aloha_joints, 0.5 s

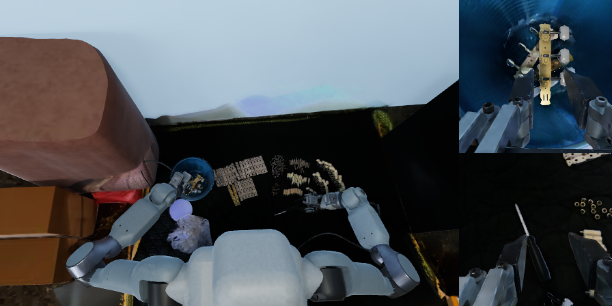R joints -71 34 11 78 5 20 -61, 290 -314 115, 7 64 -77, 100 -6 5, 41. L joints 49 -32 19 -102 -54 43 -6, 411 227 141, 37 -23 -90, -56 -83 -1, 27. Camera 69 47 1551, 33 -2 -94, -4 -100 1
[0.862, -0.559, 0.340, -1.785, -0.942, 0.746, -0.101, 0.26, -1.244, 0.590, 0.184, 1.359, 0.081, 0.343, -1.060, 0.40]

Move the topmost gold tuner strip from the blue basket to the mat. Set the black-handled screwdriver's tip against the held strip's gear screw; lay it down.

[0.751, -0.595, 0.496, -1.688, -0.968, 0.676, -0.115, 0.26, -1.055, 0.660, 0.073, 1.237, -0.032, 0.447, -1.208, 0.39]
